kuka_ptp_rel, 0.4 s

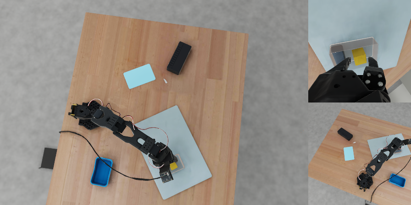R joints 26 44 -42 66 54, 294 -136 45, 33 -16 -93, 87 44 23, 30. Camera 245 -215 1292, -3 22 -97, 99 13 0

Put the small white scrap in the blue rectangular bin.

PTP_REL {A1 -5.82, A2 -16.58, A3 17.78, A4 1.14, A5 -3.54}
GRIP(29.3)
